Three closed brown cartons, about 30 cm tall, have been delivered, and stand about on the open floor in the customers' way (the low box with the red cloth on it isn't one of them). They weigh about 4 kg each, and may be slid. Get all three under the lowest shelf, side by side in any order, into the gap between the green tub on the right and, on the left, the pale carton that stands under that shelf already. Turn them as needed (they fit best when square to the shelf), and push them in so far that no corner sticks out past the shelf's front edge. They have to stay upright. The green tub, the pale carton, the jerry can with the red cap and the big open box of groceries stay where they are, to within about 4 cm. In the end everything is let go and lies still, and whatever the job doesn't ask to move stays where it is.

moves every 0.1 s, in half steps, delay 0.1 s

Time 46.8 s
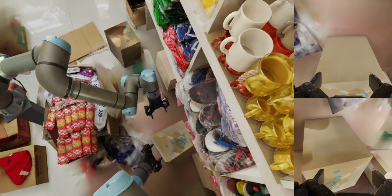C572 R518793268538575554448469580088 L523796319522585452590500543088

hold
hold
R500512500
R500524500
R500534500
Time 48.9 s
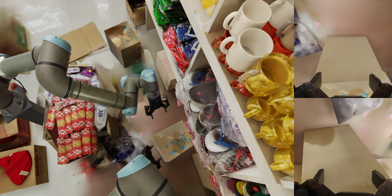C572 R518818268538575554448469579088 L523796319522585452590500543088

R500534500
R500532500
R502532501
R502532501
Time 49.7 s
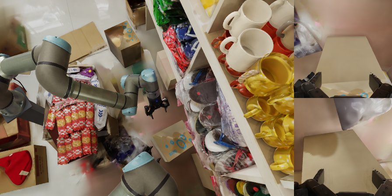C572 R518830268538575554448469579088 L523796319522585452590500543088

R502532501
R502532501
R500532500
R499532502
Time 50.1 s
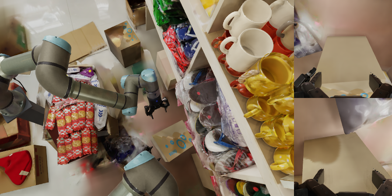C572 R518836268539575554448469580088 L523796319522585452590500543088

R499532502
R500532500
R502532501
R502528501
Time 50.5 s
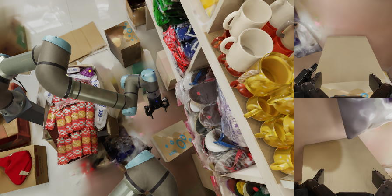C572 R518841268539575554448469580088 L523796319522585452590500543088

R502520501
R500518500
R500518500
R500520500
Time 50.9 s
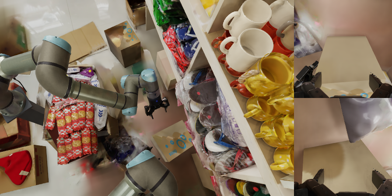C572 R518845268539575554448469580088 L523796319522585452590500543088

R500518500
R502516501
R502514501
R502514501
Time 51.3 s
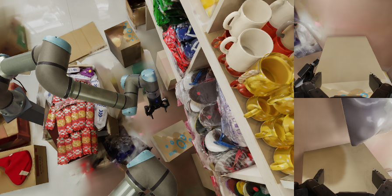C572 R518849268539575554448469580088 L523796319522585452590500543088

R500512500
R500512500
R500510500
R502510501
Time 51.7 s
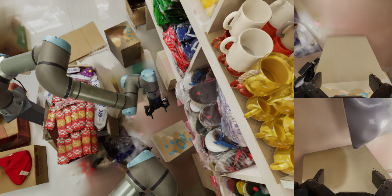C572 R518851268539575554448469580088 L523796319522585452590500543088

R502508501
R502506501
R500506500
R500506500
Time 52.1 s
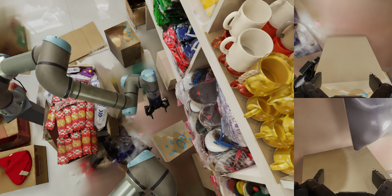C572 R518852268539575554448469580088 L523796319522585452590500543088

R500506500
R502506501
R502506501
R502506501
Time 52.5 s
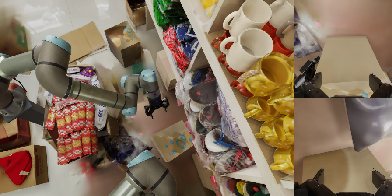C572 R518853268539575554448469580088 L523796319522585452590500543088

R500506500
R500506500
R500506500
R502506501
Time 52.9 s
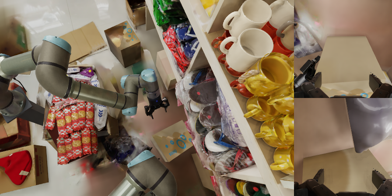C572 R518854268539575554448469580088 L523796319522585452590500543088

R502504501
hold
hold
hold
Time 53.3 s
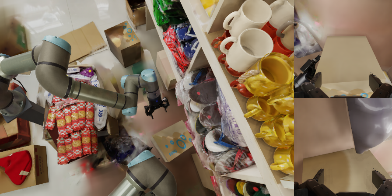C572 R518855268539575554448469580088 L523796319522585452590500543088

hold
R510500507
R520502513
R525502517
R521498516
R516498513
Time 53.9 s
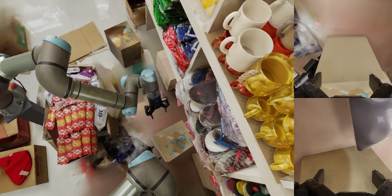C572 R521856270539575554449469580088 L523796319522585452590500543088

R513500513
R512502515500504500500
R511502517
R512502525500510500500
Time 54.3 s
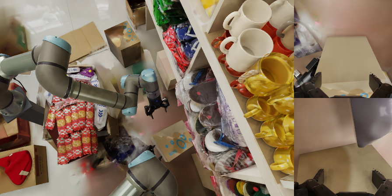C572 R523856272539575553449469581088 L523796319522585452590500543088

R516502530501512498500
R520502532501514498500
R513500520501508498500
R514500522500508500500
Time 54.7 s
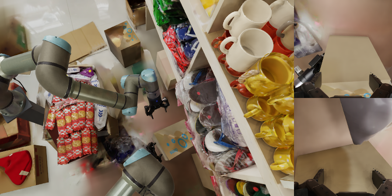C572 R525858276542575550455470584088 L523796319522585452590500543088

R517498525501510498500
R522500532503514499500
R517498521503510499500
R516500520500508500500
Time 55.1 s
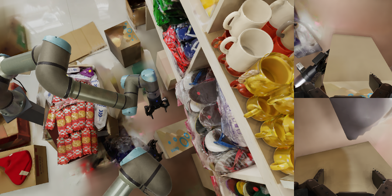C572 R527859280545575548460469586088 L523796319522585452590500543088

R516500523500510500500
R523500530501514498500
R517496521501510498500
R518498519501508498500
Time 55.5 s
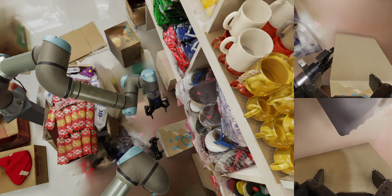C572 R529860283548575545466469589088 L523796319522585452590500543088

R517498521500510500500
R524500528501514498500
R517498518501510498500
R518498519501508498500
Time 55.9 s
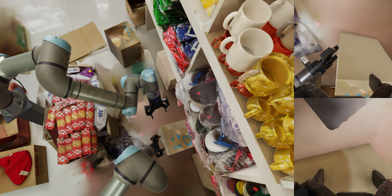C572 R533860288552575541472469591088 L523796319522585452590500543088

R518500519500510500500
R524502525500514500500
R518498519501510498500
R519498518501508498500
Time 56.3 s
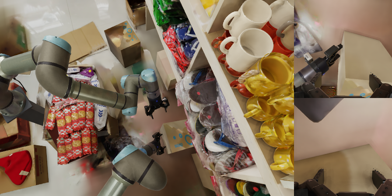C572 R535861290553575538477470592088 L523796319522585452590500543088

R521498519501508498500
R528502523500512500500
R531502515500508500500
R534502510
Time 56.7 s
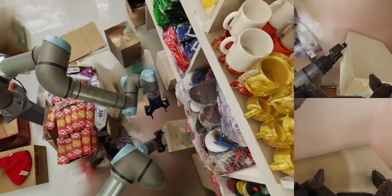C572 R538861294556575535482470594088 L523796319522585452590500543088

R536502504
R527502503
R525502502
R527502503
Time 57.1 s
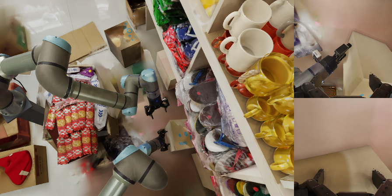C572 R543862295556575535483469594088 L523796319522585452590500543088

R536502504
R525500502
R525500502
R527500503
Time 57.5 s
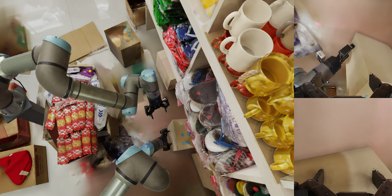C572 R547862296556575535483469594088 L523796319522585452590500543088

R537502505
R525500502
R526500500
R529500500
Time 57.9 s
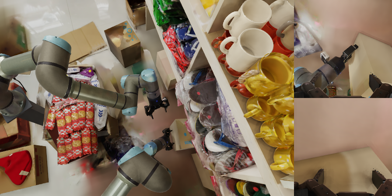C572 R552863297556575535483469594088 L523796319522585452590500543088

R538500501501498498500
R526500500
R523498494500494500500
R525498491500492500500
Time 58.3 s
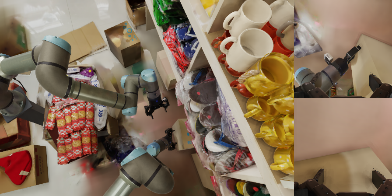C572 R556863297555575536481469593088 L523796319522585452590500543088

R535498487500488500500
R526494493501492498500
R525496495501492498500
R527498496501492498500
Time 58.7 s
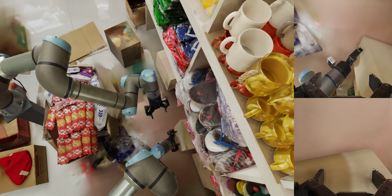C572 R560863295553575539476469592088 L523796319522585452590500543088

R538498494501490498500
R527498496
R525498502
R526498508
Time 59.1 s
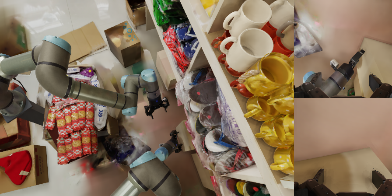C572 R565863294551575542471469591088 L523796319522585452590500543088

R537498510
R526498505
R524498507
R526498508
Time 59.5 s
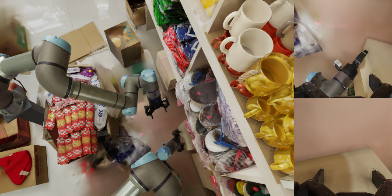C572 R569863296551575542471469591088 L523796319522585452590500543088

R537498510
R526498505
R515498503
R509498501
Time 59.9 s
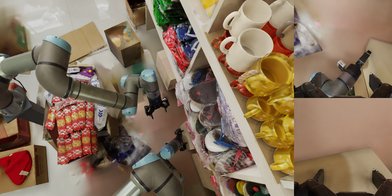C572 R573863297551575542471469591088 L523796319522585452590500543088

R515496503
R518496505
R503484499
R487472494
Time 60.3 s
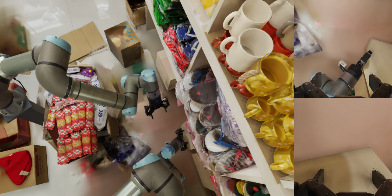C572 R575863297551575542471469591088 L523796319522585452590500543088

R472426491497502498500
R471390493492500497500
R470366495491500496500
R471368493491500496500
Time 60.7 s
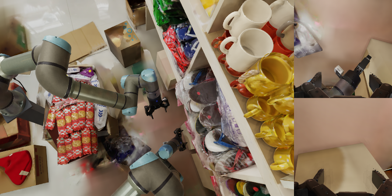C572 R570850295552576539471472592088 L523796319522585452590500543088

R470370495491500496500
R471368493489500498500
R471370493489500498500
R469370492489500495500
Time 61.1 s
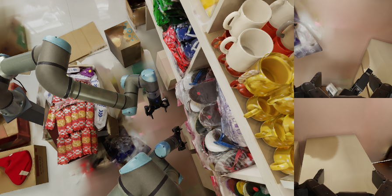C572 R565827294553577534471479593088 L523796319522585452590500543088

R469370492489500495500
R469368492491500496500
R471370493491500496500
R469370492491500496500
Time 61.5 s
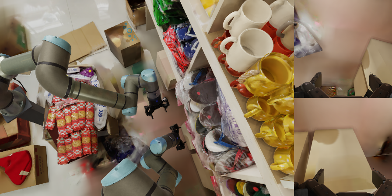C572 R559804292555578529471486595088 L523796319522585452590500543088

R482416495494500498500
R492462497
hold
R500500500
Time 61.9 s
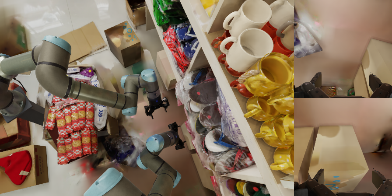C572 R556791291556579526470489595088 L523796319522585452590500543088

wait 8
L500500514
L503500557501500496500
L504498620499500490500
L502498686498498484500
L489498737501498481500
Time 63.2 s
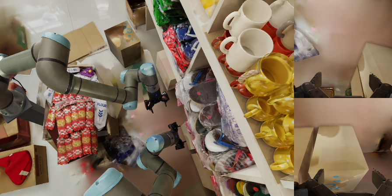C572 R556791291556579526470489595088 L523795333525584452590497543088

L474496782504498476500
L449494816506498473500
L459496710503498481500
L441496720504498479500
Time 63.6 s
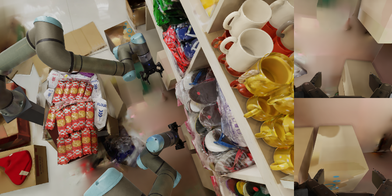C572 R556791291556579526470489595088 L518795382538580454588483544088

L411494753508498477500
L419496727509496479500
L401494718510496481500
L371494738514496476500
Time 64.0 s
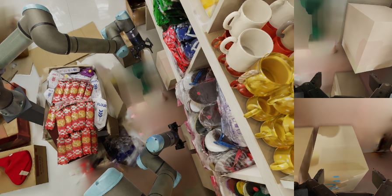C572 R556791291556579526470489595088 L504794422549577458585470544088

L382496710510496481500
L375494688513496480500
L354494696515494481500
L369494672514496483500
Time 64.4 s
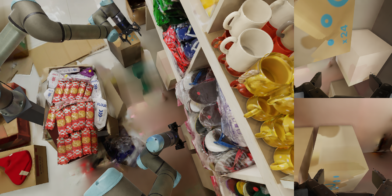C572 R556791291556579526470489595088 L477793466561572467578454543088

L374494642513496484500
L367494635514496486500
L331494664519494482500
L371496616515494488500
